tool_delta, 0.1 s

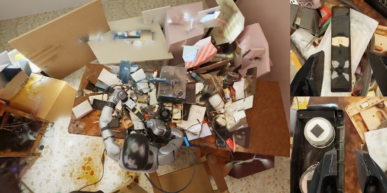R -39 1045 107, -61 79 -6, -11 -1 99, 23. L -81 1008 239, 44 81 -40, -67 0 -74, 58. Camera 1096, 1 95 31, 100 -1 0

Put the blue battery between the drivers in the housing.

R504500478500499502501 L520511470499502501499
